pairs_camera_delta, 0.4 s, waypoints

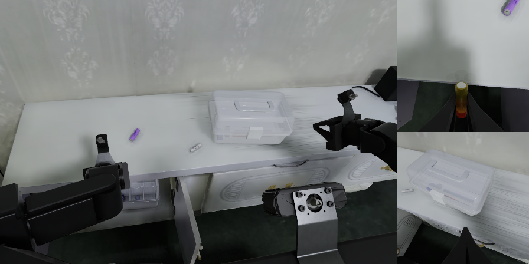R 319 -13 750, -49 -17 86, 85 -32 42, 0. L -241 123 749, -27 13 95, 95 -13 29, 12. Base. Camera 1022, 12 -67 -73

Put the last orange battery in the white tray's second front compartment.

L: position x=-19 y=+75 z=+33 rotation rx=+19.2 ry=+2.2 rz=+7.9 grip=-12 | base forward=+0 left=+0 turn_left=+0.1
